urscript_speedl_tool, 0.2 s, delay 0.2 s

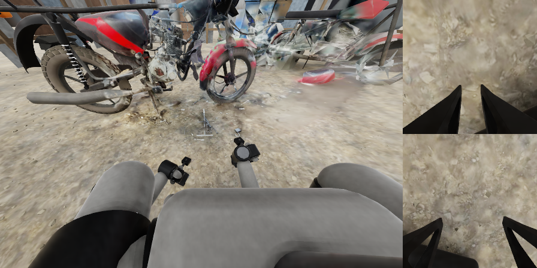R 220 577 346, -10 95 29, 94 0 33, 89. L -114 666 278, 13 97 23, 89 0 -46, 27. Base. Camera 748, 0 72 70, 100 0 0

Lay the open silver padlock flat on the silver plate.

speedl(in_tool([0.000, 0.000, 0.000, 0.00, 0.00, 0.00]), a=5) # right
rq_move(3) # right
speedl(in_tool([0.000, 0.000, 0.000, 0.00, 0.00, 0.00]), a=5) # left
rq_move(178) # left
set_base([0.051, 0.003, -0.02])
